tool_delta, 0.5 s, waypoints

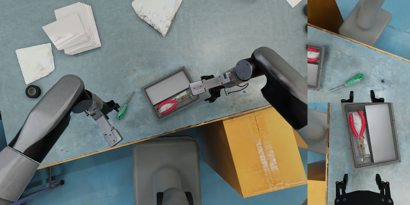R 207 800 97, -31 94 -14, -30 4 95, 69. L -170 792 5, 18 96 -19, -79 3 -61, 43. Camera 908, 0 100 6, 100 0 0

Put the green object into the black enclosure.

R442495475490524513501 L500500500500500500501
